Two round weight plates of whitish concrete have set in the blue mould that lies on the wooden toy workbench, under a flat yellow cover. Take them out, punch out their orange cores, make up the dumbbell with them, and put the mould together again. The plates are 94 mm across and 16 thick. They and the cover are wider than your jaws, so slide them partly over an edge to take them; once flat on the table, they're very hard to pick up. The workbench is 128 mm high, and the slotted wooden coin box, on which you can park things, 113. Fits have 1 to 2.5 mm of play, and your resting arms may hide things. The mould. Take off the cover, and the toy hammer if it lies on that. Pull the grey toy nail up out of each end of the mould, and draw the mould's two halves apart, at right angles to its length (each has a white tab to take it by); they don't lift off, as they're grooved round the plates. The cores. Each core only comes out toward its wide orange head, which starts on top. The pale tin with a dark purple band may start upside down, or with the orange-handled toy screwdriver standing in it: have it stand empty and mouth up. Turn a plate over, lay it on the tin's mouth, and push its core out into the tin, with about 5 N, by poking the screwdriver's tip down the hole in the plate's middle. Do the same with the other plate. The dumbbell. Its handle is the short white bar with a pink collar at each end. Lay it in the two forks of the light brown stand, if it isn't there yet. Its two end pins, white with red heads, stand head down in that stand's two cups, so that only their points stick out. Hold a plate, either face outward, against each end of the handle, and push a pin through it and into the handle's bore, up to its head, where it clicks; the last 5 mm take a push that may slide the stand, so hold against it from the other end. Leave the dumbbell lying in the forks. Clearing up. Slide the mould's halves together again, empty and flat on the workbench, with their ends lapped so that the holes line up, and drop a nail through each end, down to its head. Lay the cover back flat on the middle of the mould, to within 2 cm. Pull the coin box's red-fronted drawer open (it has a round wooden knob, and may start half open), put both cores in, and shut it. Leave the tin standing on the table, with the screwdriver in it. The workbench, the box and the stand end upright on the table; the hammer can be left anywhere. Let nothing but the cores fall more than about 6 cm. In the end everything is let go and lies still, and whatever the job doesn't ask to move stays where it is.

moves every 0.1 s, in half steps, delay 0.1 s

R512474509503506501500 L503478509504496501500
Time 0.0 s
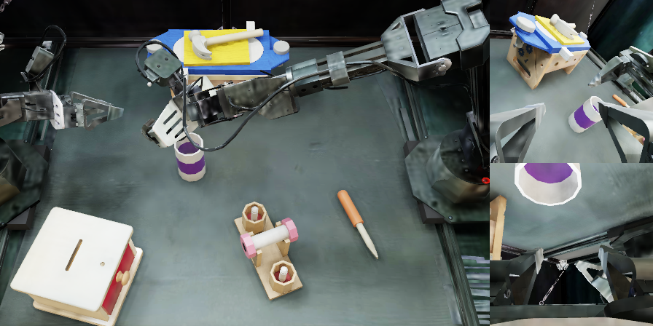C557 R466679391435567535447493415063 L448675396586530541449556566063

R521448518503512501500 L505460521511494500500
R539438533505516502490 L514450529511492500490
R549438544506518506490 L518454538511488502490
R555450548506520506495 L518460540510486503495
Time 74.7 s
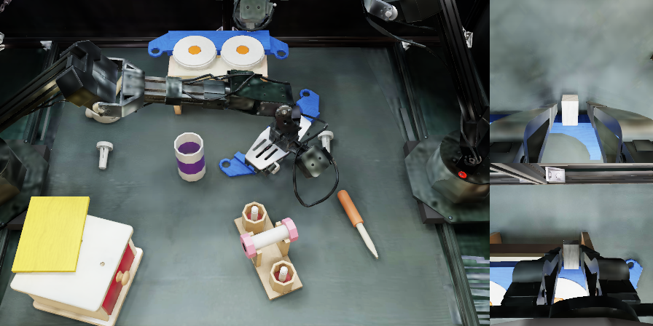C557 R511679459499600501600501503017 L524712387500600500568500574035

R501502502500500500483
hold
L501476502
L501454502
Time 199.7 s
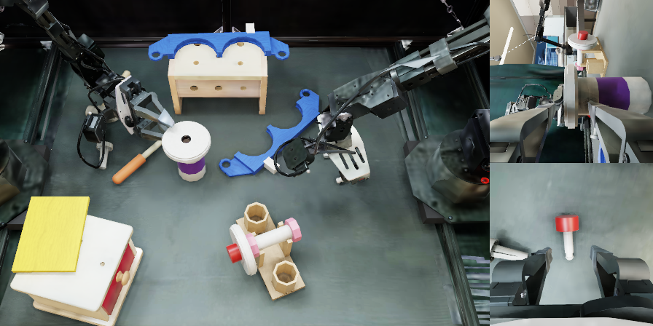C557 R563701381517598505529500404043 L474687390577500436499400499038

R531486510489502542500
R534496511489502542500
R534508511489502540500
R530516513489502540500
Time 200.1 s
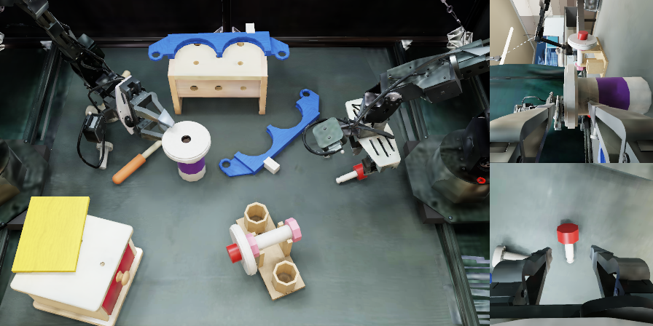C557 R569699383492600498529500404043 L474687390577500436499400499038

R522528509489504536500
R510534505490506531500
R505530502493504522500
R501526502496504512500
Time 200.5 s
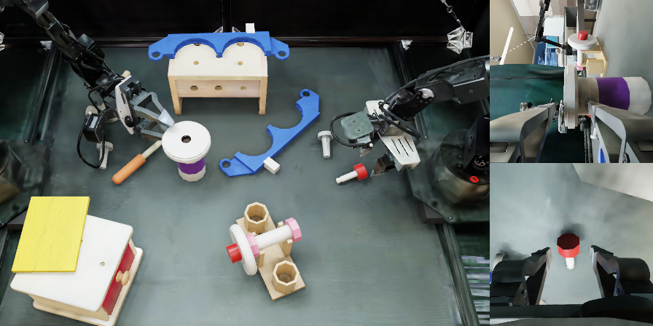C557 R572704384472596492530501405043 L474687390577500436499400499038

R500524500497504503500
R502524499
R504522499
R503522501
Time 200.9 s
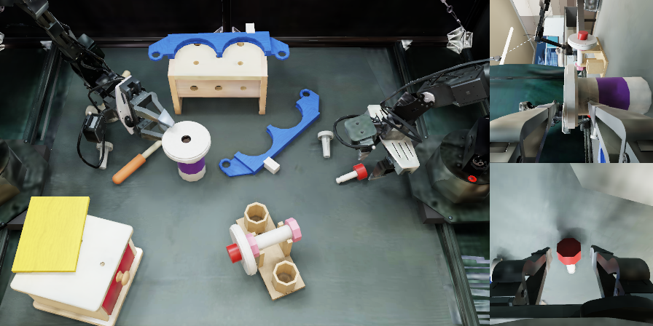C557 R572707384469595492529501404043 L474687390577500436499400499038

R502522499
R503518501
R504512499
R504508499
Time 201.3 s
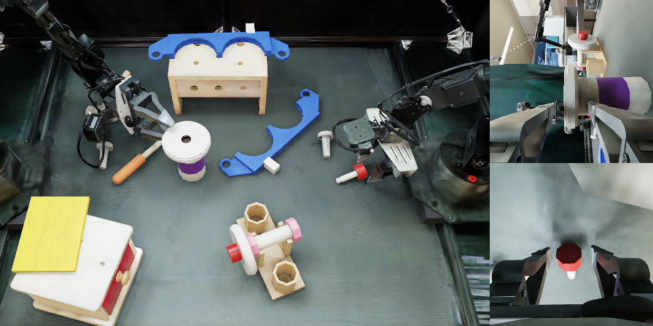C557 R572709384469595492529501404043 L474687390577500436499400499038

R504506499
R504506499
R502506499
R502504499
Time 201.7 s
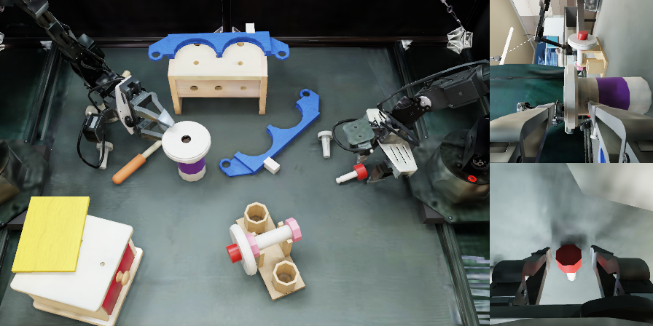C557 R572710384470595491528500404043 L474687390577500436499400499038

hold
hold
hold
R494502502
R490504501500496500500
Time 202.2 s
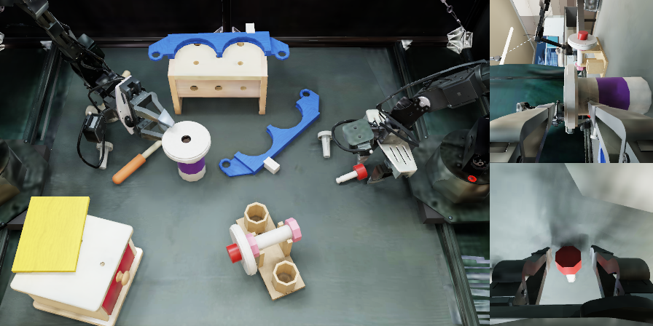C557 R572711384471595491528500404043 L474687390577500436499400499038

R488502502
R489498504
R489494504
R487492505
